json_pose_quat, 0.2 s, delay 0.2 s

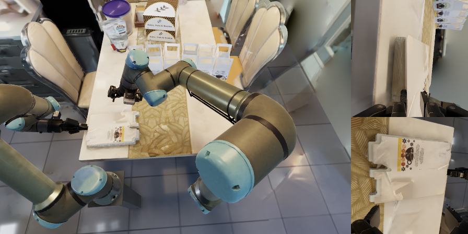R 348 174 239, 10 41 -91, -6 91 40, 87. L 329 435 44, 3 -96 -29, 7 -29 96, 20. Camera -173 -45 971, 49 -3 -87, -7 -100 -1
{"right": {"position": [0.348, 0.174, 0.239], "rotation": [0.053, -0.020, 0.977, 0.207], "gripper": 0.087}, "left": {"position": [0.329, 0.435, 0.044], "rotation": [0.596, 0.802, 0.035, -0.010], "gripper": 0.020}}

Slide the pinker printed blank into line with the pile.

{"right": {"position": [0.348, 0.173, 0.238], "rotation": [0.052, -0.020, 0.977, 0.206]}, "left": {"position": [0.330, 0.424, 0.045]}}
